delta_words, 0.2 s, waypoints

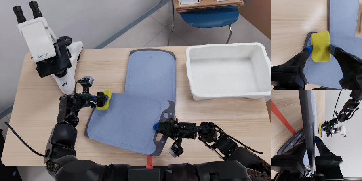R 29 854 215, -89 41 20, -39 -91 15, 7. L -204 918 370, 41 82 40, 91 -39 -14, 51. Camera 994, -5 91 40, 100 6 0

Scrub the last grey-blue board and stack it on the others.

R close 7 L right 1 down 1 near 2 tipaway 0 close 41
